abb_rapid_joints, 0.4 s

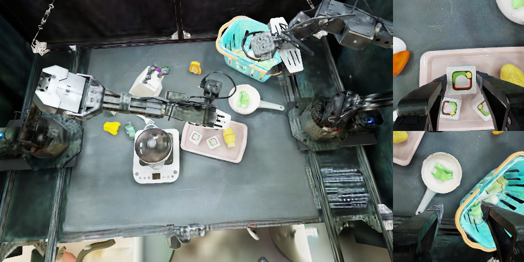R joints -30 -35 34 0 70 -44, 126 -251 225, 17 30 -94, 95 22 24, 51. L joints -5 38 -23 24 70 -85, 27 -69 57, 36 -11 -92, -32 -95 -1, 37. Camera -300 -20 808, 36 -2 -93, -7 -100 -1
T_ROB_R: MoveAbsJ [-29.6,-34.9,34.0,0.5,69.9,-43.8], vmax, fine, tool0;
T_ROB_R: g_MoveTo 51.3;
T_ROB_L: MoveAbsJ [-5.3,38.3,-23.1,23.9,70.3,-85.0], vmax, fine, tool0;
T_ROB_L: g_MoveTo 37.1;

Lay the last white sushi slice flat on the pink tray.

T_ROB_R: g_MoveTo 52.3;
T_ROB_L: MoveAbsJ [-6.4,40.3,-21.0,25.3,65.2,-87.4], vmax, fine, tool0;
T_ROB_L: g_MoveTo 23.9;
